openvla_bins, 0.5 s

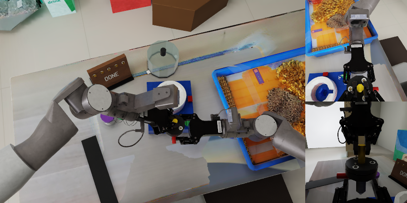R 68 83 843, -100 2 -3, -3 -93 36, 49. L 62 55 772, 76 24 60, -2 93 -36, 13. Camera 985, 0 -36 -93

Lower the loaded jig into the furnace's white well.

174 121 129 127 130 129 180 128 110 137 128 128 126 0
